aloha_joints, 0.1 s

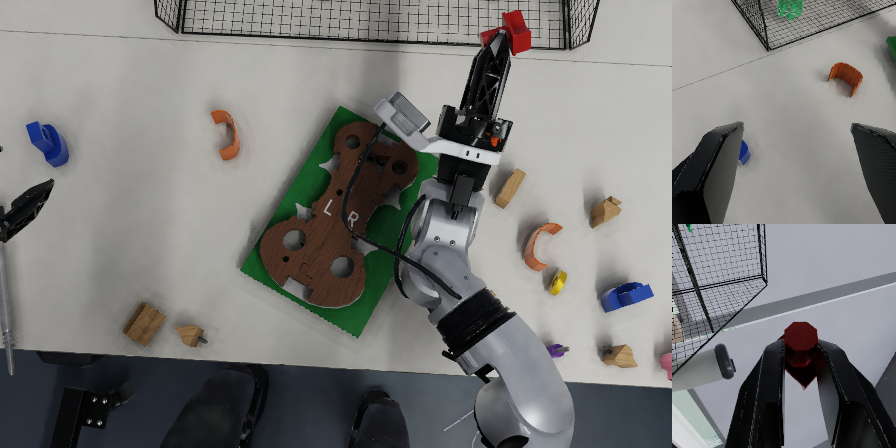R joints -66 -28 56 20 -20 47 -34, 468 -108 243, 91 -4 40, -41 -5 91, 16. L joints 34 78 49 -10 -70 34 -31, 279 307 173, 81 -29 -50, -34 -94 -1, 59. Camera 144 -33 823, 22 5 -97, 21 -98 0
[0.589, 1.361, 0.856, -0.168, -1.220, 0.592, -0.535, 0.72, -1.143, -0.481, 0.981, 0.341, -0.341, 0.828, -0.591, 0.19]

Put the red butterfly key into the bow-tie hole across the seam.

[0.589, 1.361, 0.856, -0.168, -1.220, 0.592, -0.535, 0.73, -1.113, -0.461, 0.907, 0.292, -0.251, 0.840, -0.532, 0.00]
